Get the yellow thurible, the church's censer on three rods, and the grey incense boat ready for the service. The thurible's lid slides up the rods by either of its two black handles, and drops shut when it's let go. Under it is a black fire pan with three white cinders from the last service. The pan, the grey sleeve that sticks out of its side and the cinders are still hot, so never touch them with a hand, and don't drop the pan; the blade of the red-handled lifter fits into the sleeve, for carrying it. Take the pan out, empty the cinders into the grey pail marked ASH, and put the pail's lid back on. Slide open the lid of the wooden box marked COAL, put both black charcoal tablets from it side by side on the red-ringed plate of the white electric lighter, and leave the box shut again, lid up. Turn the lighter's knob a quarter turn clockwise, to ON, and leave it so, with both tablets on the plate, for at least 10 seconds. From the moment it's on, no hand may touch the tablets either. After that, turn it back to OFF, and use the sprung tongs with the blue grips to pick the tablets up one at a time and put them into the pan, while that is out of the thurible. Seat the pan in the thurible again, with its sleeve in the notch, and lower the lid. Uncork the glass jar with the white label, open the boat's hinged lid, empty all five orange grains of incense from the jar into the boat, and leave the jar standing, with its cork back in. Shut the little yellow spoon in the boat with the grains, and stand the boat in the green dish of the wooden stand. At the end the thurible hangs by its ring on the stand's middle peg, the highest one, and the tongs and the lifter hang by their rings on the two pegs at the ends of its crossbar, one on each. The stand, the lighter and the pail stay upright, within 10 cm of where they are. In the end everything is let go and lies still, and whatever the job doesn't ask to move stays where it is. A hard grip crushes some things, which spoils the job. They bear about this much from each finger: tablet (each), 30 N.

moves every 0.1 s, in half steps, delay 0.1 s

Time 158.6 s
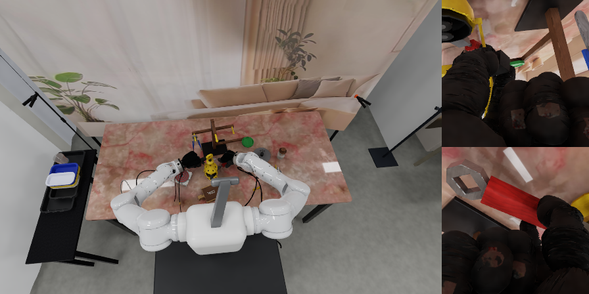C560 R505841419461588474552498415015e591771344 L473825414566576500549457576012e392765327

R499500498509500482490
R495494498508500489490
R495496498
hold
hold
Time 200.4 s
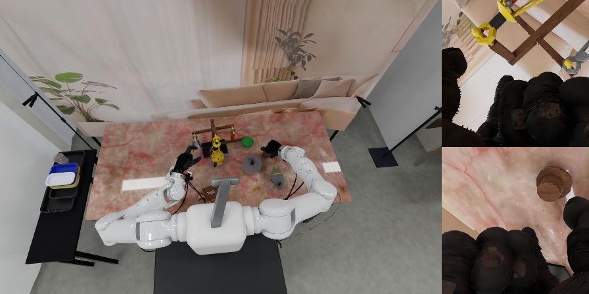C560 R579832436484598507556515419046e613750333 L470779404591495541458500591047e382764303

R536480423506520513492
R528486433505516511500
R527490432507514510500
R528492429508516512500
R530498424505516511500
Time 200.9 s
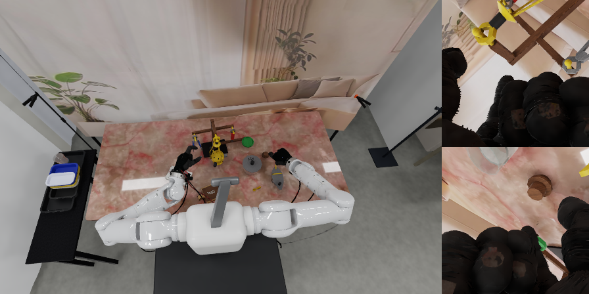C560 R586825420473594520538529412040e622738319 L470779404591495541458500591047e382764303

R529500422505518511500
R529502422505518511500
R526506421503516512500
R526510424505518511500
R525512422507518510500
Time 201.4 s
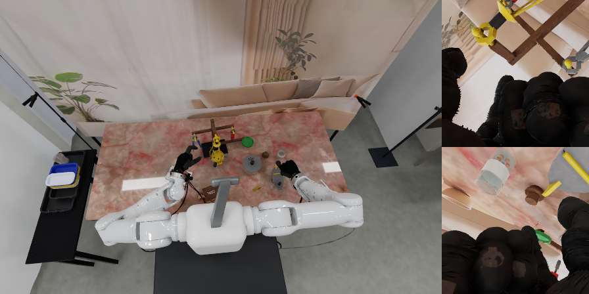C560 R593824403466589532519539410040e625727313 L470779404591495541458500591047e382764303

R520514426505516511500
R519520429506518513500
R518522427509522514500
R510524438505516511500
R506532442506518513500
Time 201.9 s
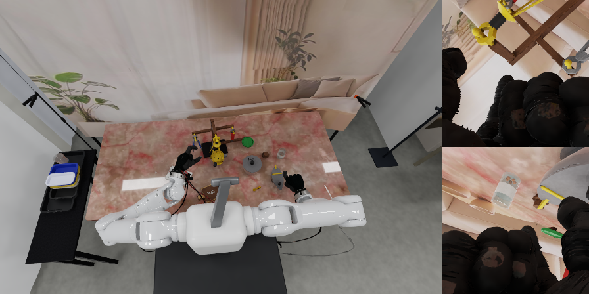C560 R599826386463581545498548412040e625728312 L470779404591495541458500591047e382764303

R507534446511524515500
R498532454505514511500
R492536469504514509500
R494536478510520511500
R487538477508516512500
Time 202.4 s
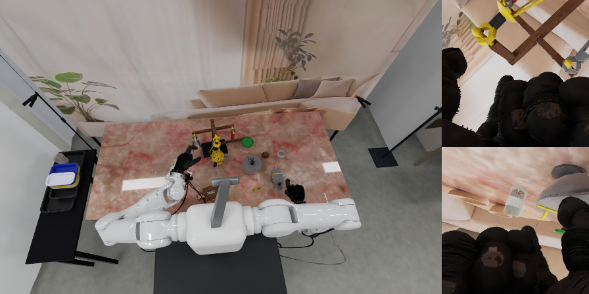C560 R601833377465574558479554418040e624738311 L470779404591495541458500591047e382764303

R487532486506512508500
R488526497507510505500
R487522502507508505500e488540475
R490518503504508505500e489532472
R496518497502508504500
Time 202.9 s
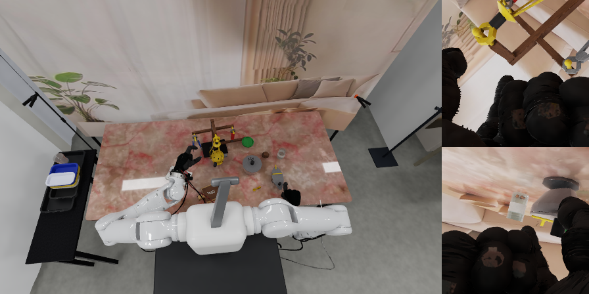C560 R598839375466568565468557424040e620750308 L470779404591495541458500591047e382764303

R494516496502506504500
R494514501504506505500
R492512502504506505500e488526475
R495508503e491516477
R501504497
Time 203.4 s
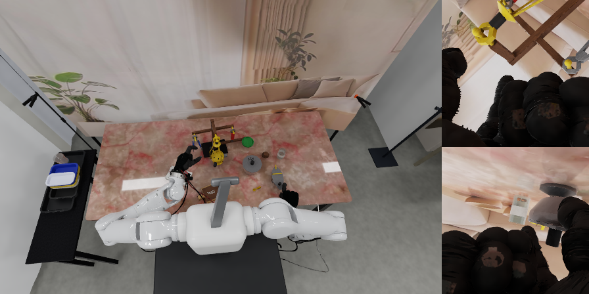C560 R597843375467565569462558427040e618755304 L470779404591495541458500591047e382764303

hold
hold
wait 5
R499500507
R497498517
R496494524
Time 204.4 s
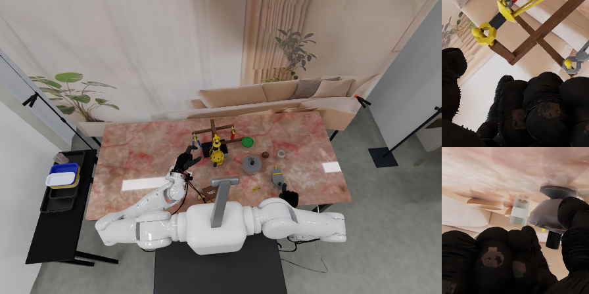C560 R597843375467565569461557427040e618755303 L470779404591495541458500591047e382764303

R496492524
R498476519496500502506e511478490
R501458515492498502506e522452494
R505450511490496503500
R503452512490496503500
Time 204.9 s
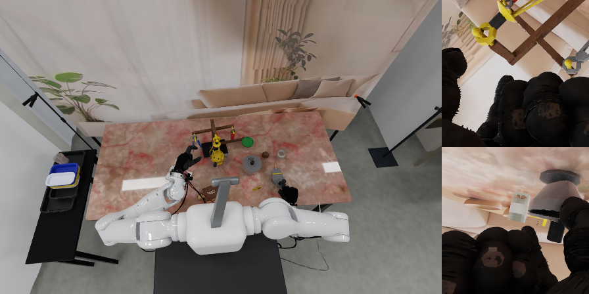C560 R595838380466567566461554425042e620750303 L470779404591495541458500591047e382764303

R500452518485496501500
R498454523480496496500
R498454528480494494500
R497454530480494496500
R498456537480494494500
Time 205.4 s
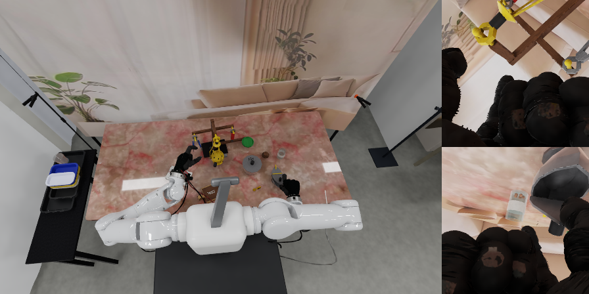C560 R595828384465577553464540416042e624732310 L470779404591495541458500591047e382764303

R495458540480492494500
R495460545481488493500
R496462546480488492500
R497466550482488491500
R494470552482486491500
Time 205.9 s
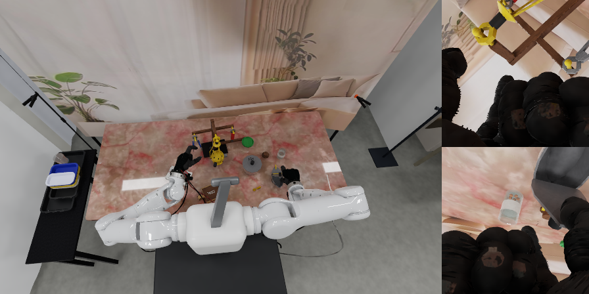C560 R594821393466588533472524407042e624715317 L470779404591495541458500591047e382764303

R494476552484486490500
R495478554484486490500
R498486537492492493500
R499490531495492494500
R498498528488492493500e499502512
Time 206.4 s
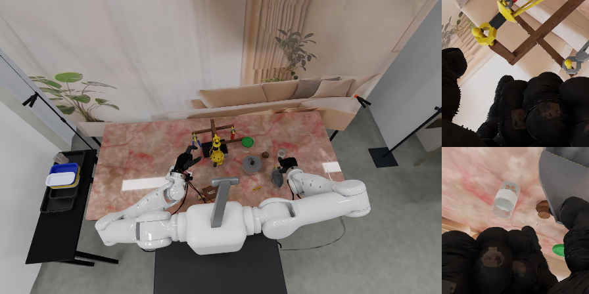C560 R592817403470594517484512402042e622710319 L470779404591495541458500591047e382764303

R498494532488492494500e499504512
R498496519494494496500
R501500515496498497500
R498504514494496496500
R497502517494496496500
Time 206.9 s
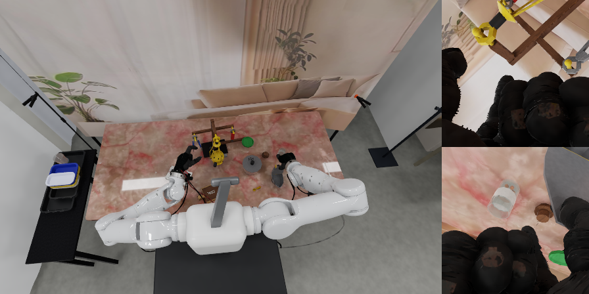C560 R592817408474596508490505401042e622712321 L470779404591495541458500591047e382764303

R499502516494496496500
R498502514495496498500
R498502514495496498500
R498502510
hold
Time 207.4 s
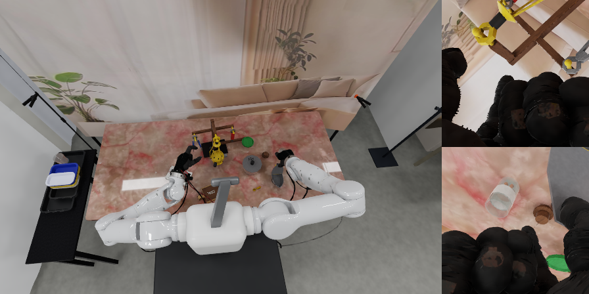C560 R591817412477597502494500400042e623716320 L470779404591495541458500591047e382764303

hold
hold
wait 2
R500470496
R501440493
R511430510507504510500
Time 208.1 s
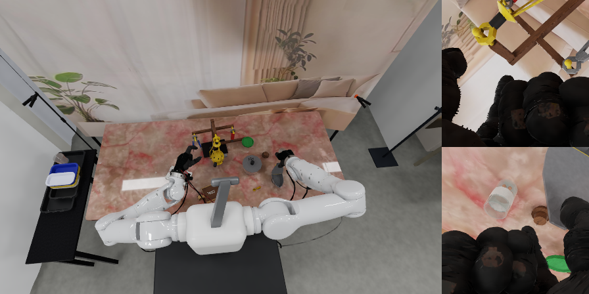C560 R591815410476597500493498400042e623714320 L470779404591495541458500591047e382764303

R521442521511510519500
R535474521512514525508
R541492525514514529508
R546518522511516532508
R547534520509518533505
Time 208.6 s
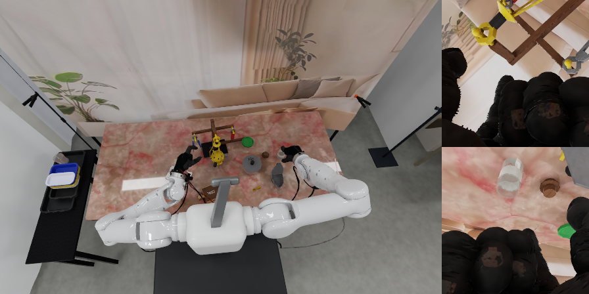C560 R597807415456589512484505401050e622710318 L470779404591495541458500591047e382764303

R545550520508518531512
R543560521508516531511
R527542516506512522505
R525542519505512520500
R523548529508512525500
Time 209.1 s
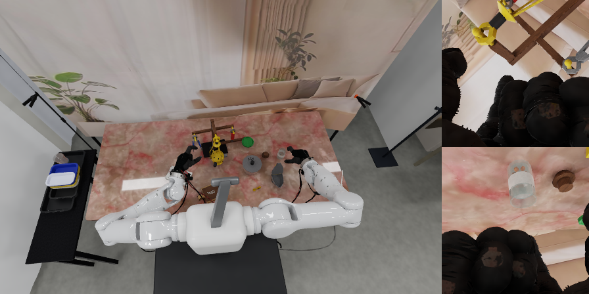C560 R606818419438575523471506405063e624731314 L470779404591495541458500591047e382764303

R524550526507514523500
R517550532508512521500
R515554540509512523500
R512556539507512523500
R506532526503508516500
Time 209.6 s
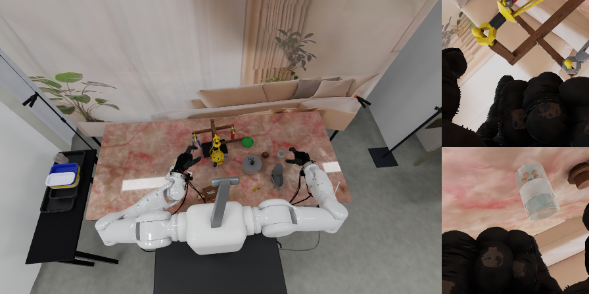C560 R611832426427560533462504408063e618754314 L470779404591495541458500591047e382764303

R503524525503508512500
R501524526503506512500
R499528525503506510500
R500520524503506507500
R499514521503504507500
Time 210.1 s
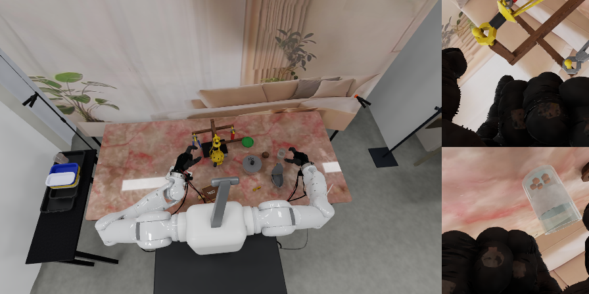C560 R612839431424552538456502410063e610766321 L470779404591495541458500591047e382764303

R499512516503502505500
R500510513503502505500
R500508513503504505500
R500508513
R500508513500502504500
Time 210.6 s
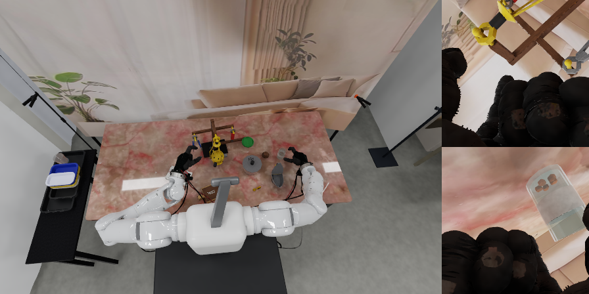C560 R612843434422548540454501411063e605770326 L470779404591495541458500591047e382764303

R500504509
R499500507
R499498503
hold
hold
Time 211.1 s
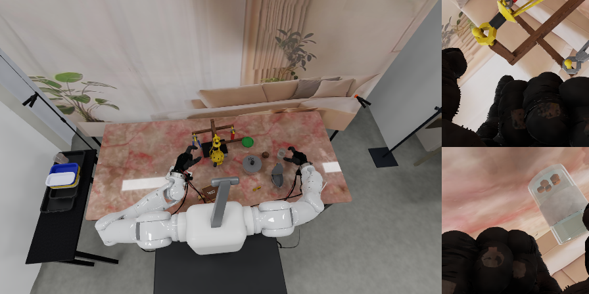C560 R612844435422547541454500411063e602771329 L470779404591495541458500591047e382764303

R488506508
R477512513
R470516516
R472514516
R472514516
R473514517
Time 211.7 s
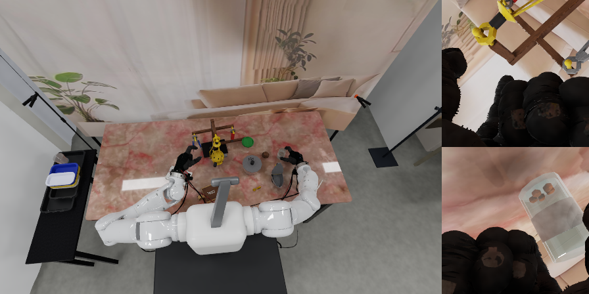C560 R606847438422547541454500411063e599773331 L470779404591495541458500591047e382764303

R484508512503500501466
R494502505503500501466
R500504500499500498485
R499506498497500499489
R500506496497500499489
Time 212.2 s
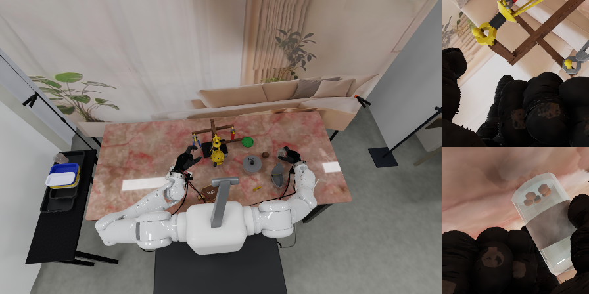C560 R603848440421545542454501411046e597774334 L470779404591495541458500591047e382764303

R500506496497500499489
R500492496
R500476496
R503462496
R504454500
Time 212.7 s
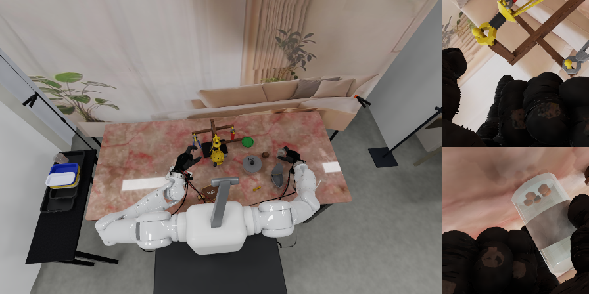C560 R603846439422547541454499411046e599773330 L470779404591495541458500591047e382764303

R503470501
R503486501
R504494503
R502492504
R502492504
R503492505
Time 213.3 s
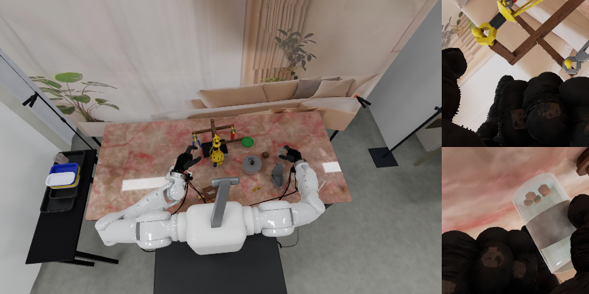C560 R603842439422547541454500411046e603771326 L470779404591495541458500591047e382764303

R504494503
R502496504
R501496502
hold
hold
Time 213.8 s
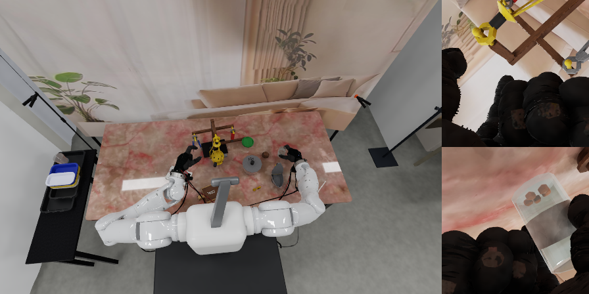C560 R603841439422547541454500411046e604770326 L470779404591495541458500591047e382764303

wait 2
R507496483502494486490
R513492467502488472490
R520494455500486467490
R521494452500486467490
R525494450500484467490
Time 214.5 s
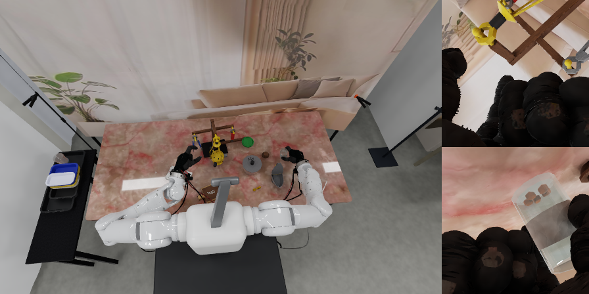C560 R606839434429559537461510409046e609765321 L470779404591495541458500591047e382764303

R527494449500484467490
R530494450500486467490
R529494449500486467490
R524494449500486467490
R523494447499484465490
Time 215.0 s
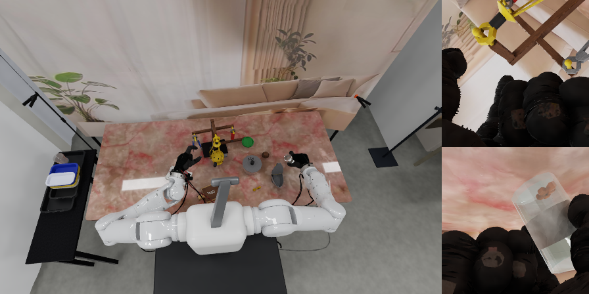C560 R613836423445578531477521405046e618754314 L470779404591495541458500591047e382764303

R516494446499484465490
R514494445500486467490
R504494443498484468490
R498494441498484468490
R487492444498484468490
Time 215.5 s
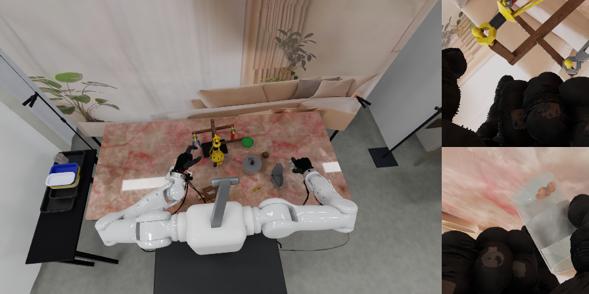C560 R617833411467590527496527404046e623738312 L470779404591495541458500591047e382764303

R481496447497486470490
R483496459499490480490
R483498468498492486490
R483500475498494487490
R483498479499494489490
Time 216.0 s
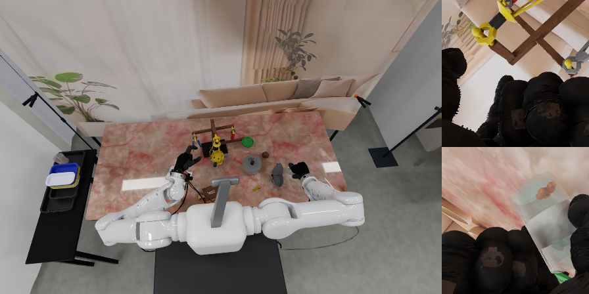C560 R613830402483595525510527404046e625725314 L470779404591495541458500591048e382764303

R489500481498496492490
R490500485498498492490
R490500485498496492490
R488500484499496494490
R492500484499498494490
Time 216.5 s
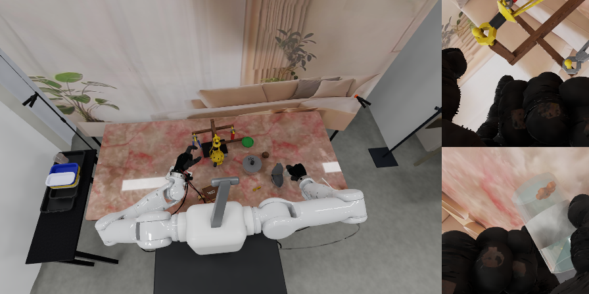C560 R610829399489596525515526405046e624721315 L470779404591495541458500591048e382764303

R495502489
R499504494
R501504497
R501502497
hold
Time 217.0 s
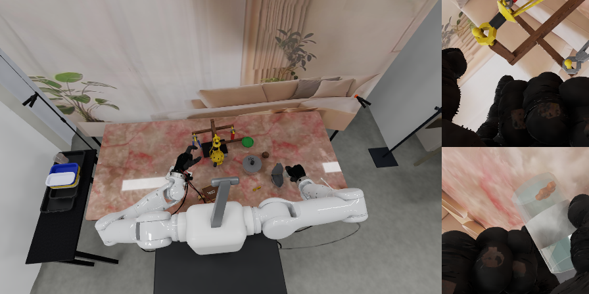C560 R609829398491597525516526405046e624720316 L470779404591495541458500591048e382764303

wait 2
R497500495503504483490
R493500490507508468490
R480498485507510468490
R478498486507512468490
R474500488507510468490
R474502488508512470490
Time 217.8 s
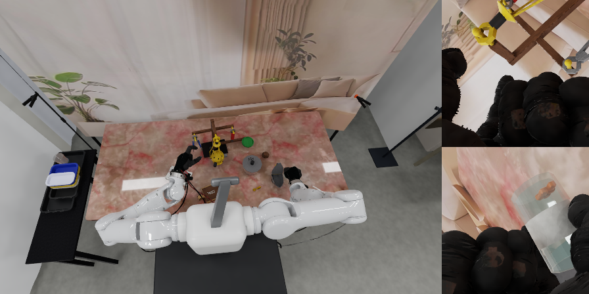C560 R608829395522593530517526405046e624724314 L470779404591495541458500591048e382764303

R476502487509512472490
R476504487509510472490
R476502492509506473490
R477504493508504476490
R481502498508498479490
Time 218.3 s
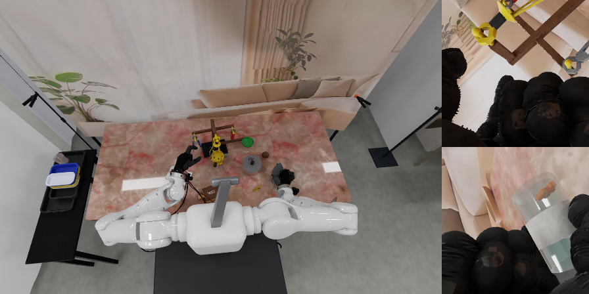C560 R604828393550579535519529406046e623740308 L470779404591495541458500591048e382764303

R487502500507494481490
R489500501507492481490
R489498501507490481490
R490498503507488481490
R492500502507488481490
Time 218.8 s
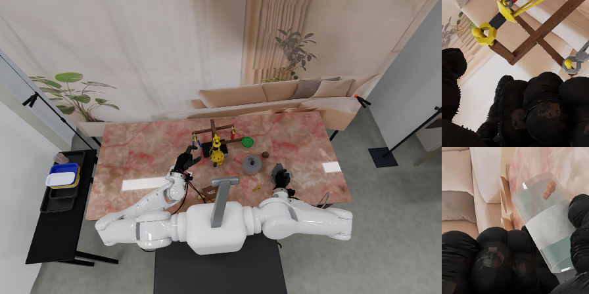C560 R600827393561566544532530410046e621748305 L470779404591495541458500591048e382764303

R491500500506488480490
R491500500506488480490
R489500501507488481490
R492500502507488481490
R491500500507488481490
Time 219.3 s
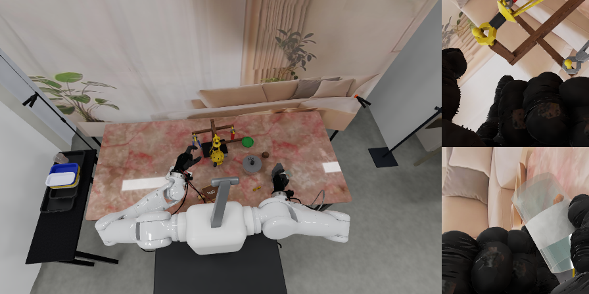C560 R598826393565551556548529417046e620752303 L470779404591495541458500591048e382764303

R491500500507488481490e493516486
R489502501506488480490
R492502497504488480490
R496502497502494490490
R502504499
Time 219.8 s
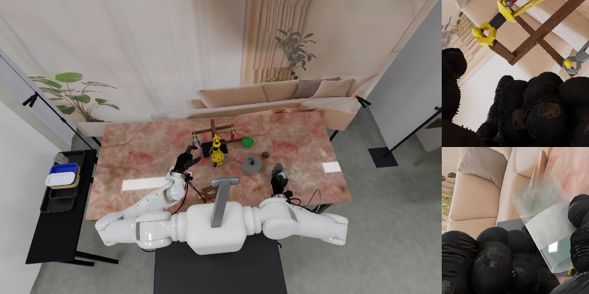C560 R595826393566537566562524425046e618754301 L470779404591495541458500591048e382764303

hold
hold
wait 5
R506500499497508512490
R513502500492518524490
R514496502491520528490
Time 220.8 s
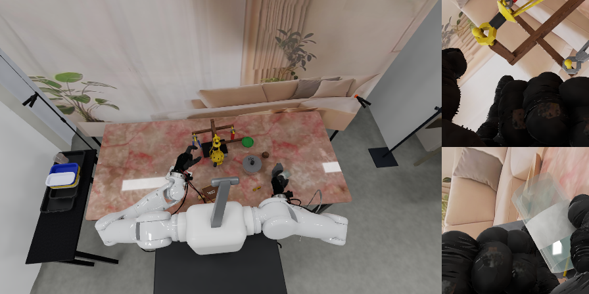C560 R596827393567543561556525421046e618754301 L470779404591495541458500591048e382764303

R512496503492518530490
R513498500492518530490
R513498500491518528490
R513500500491518528490
R512498501491516528490
